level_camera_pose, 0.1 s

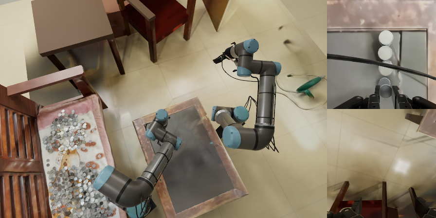R 374 1067 796, -30 86 41, -78 3 -63, 87. L -9 1375 383, 0 100 1, -35 -1 94, 23. Camera 1505, 0 93 37, 100 0 0
R594767449470586541422503437087 L498844346500600501465499594023

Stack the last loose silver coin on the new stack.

L497850346500600500465500594000
